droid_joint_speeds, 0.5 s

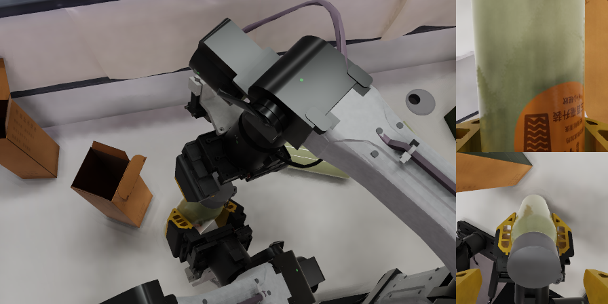R joints 36 91 95 -83 -19 21, 215 -3 240, -5 38 -92, 29 -88 -38, 77. L joints -78 104 55 -71 -69 84, 204 43 120, 87 38 -31, -24 88 40, 57. Camera 46 18 802, 34 -6 -94, -18 -98 0

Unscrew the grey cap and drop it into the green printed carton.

[0.03, -0.02, -0.14, 0.12, 0.01, 0.05, 0.19, 0.00, 0.00, 0.00, 0.00, 0.00, 0.00, 0.83]
